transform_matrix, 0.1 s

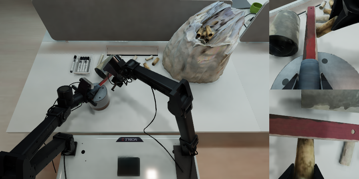R 355 58 120, 40 25 -88, 81 -55 21, 23. L 280 183 133, 72 -55 -41, -62 -78 -4, 26. Camera -158 -18 879, 51 -1 -86, 0 -100 1
right matrix: 0.430 0.812 0.396 0.355 0.798 -0.546 0.254 0.058 0.422 0.207 -0.883 0.120; gripper: 0.023
left matrix: 0.300 -0.620 0.724 0.280 -0.287 -0.783 -0.552 0.183 0.910 -0.042 -0.413 0.133; gripper: 0.026

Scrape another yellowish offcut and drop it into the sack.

right matrix: 0.373 0.858 0.353 0.354 0.848 -0.469 0.246 0.072 0.377 0.208 -0.903 0.126; gripper: 0.000
left matrix: 0.341 -0.635 0.693 0.273 -0.290 -0.772 -0.565 0.180 0.894 -0.009 -0.448 0.123; gripper: 0.000
